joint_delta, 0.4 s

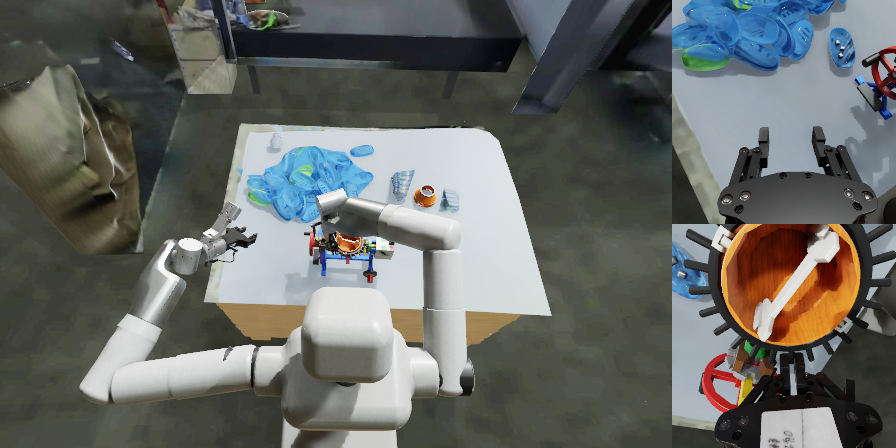R joints 115 -2 -123 -72 -128 -33 -66, 424 49 183, -2 1 -100, -92 -40 1, 4. L joints -123 99 124 -117 -76 40 -15, 437 317 236, 66 -38 -64, -50 -87 0, 40. Camera -122 19 1243, 51 1 -86, 3 -100 1

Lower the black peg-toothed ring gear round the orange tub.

R493496499509505484505496 L500500500500500500500499
